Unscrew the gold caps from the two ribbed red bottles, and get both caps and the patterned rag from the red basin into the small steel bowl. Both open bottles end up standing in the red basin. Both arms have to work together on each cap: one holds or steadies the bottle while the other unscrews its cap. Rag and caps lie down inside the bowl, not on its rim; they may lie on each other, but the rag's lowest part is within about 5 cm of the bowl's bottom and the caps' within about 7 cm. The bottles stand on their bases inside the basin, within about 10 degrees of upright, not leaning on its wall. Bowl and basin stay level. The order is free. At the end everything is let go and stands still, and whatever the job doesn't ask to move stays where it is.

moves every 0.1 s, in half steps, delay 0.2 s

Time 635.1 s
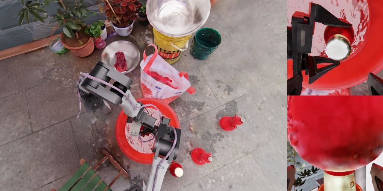C572 R491739284417539539457499410089 L495715282504600498402504521077

L481522508505502509500
L481522508505502509500
L481522508505502509500
L485518506504502508500
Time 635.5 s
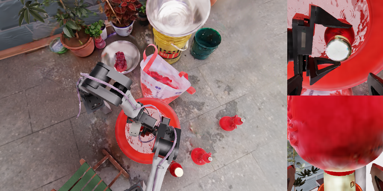C572 R491739284417539539457499410089 L495715282503600499402503521077

L490508503503502505500
L498502499
hold
hold
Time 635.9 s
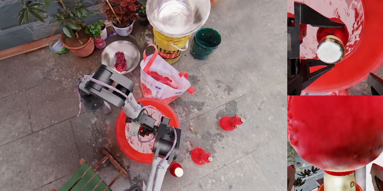C572 R491739284417539539457499410089 L493717283499600500403499522077

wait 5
R498500493
R494500488
R494500488500498500500
R498496499
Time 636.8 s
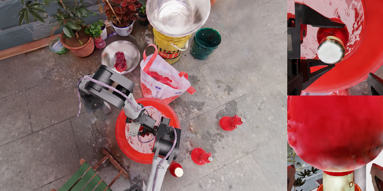C572 R491739282416539539457497410089 L493718283499600501403499523077

R502494507
R503494510506498499500
R503494510506498499500
R503494510507498498500
R503494510
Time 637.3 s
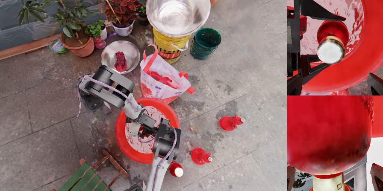C572 R490739281416539538457497410089 L493718283499600501403499523077

R502494507
R502494507
R501494506
R500496503
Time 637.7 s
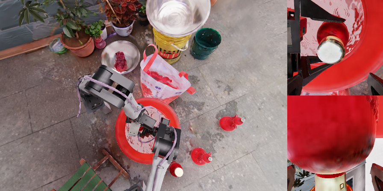C572 R490739282416539538458499409089 L493718283499600501403499523077

R500496503
R500496503
R500496503
R500496503
R500496503
R500496503
R500496503
R500496503
R500496503
R500504500 L504512495
R500510500 L505524491
R498520499 L507536485
R498530496 L512542479
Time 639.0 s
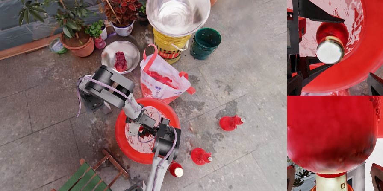C572 R490739282416539538458499409089 L492719283498600501403498523078

R497542490 L516536480497498495500
R494550482495502503500 L518530484495498493500
R492552478493502502500 L518524486495496493500
R492550481495500503500 L516522487495498493500
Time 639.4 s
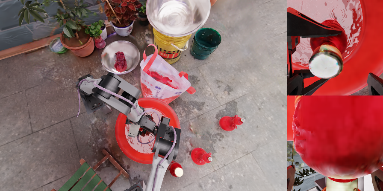C572 R491742284417539539458502409089 L492726282496600502403496524078

R496546486 L514524488497498495500
R497540490 L513522490497498495500
R496536486 L513520490497498495500
R496536486 L513516490497498495500
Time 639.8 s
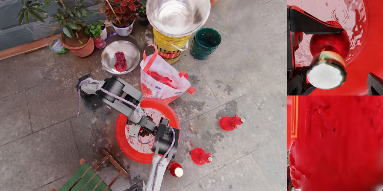C572 R491746283416538539458500409089 L492730282497600502403496524078

R497538488 L514516488497498495500
R497540490 L513516490497498495500
R497536490 L510514490
R499532489 L509508492
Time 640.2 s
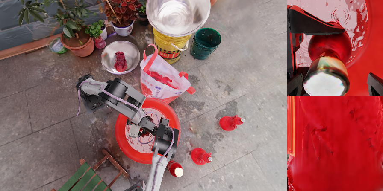C572 R491749283415537538458499409090 L493733282498600502403497524078

R500526490 L510502490
R500526490497502495500 L510500490
R500524490 L509500492
R500524490 L509500492
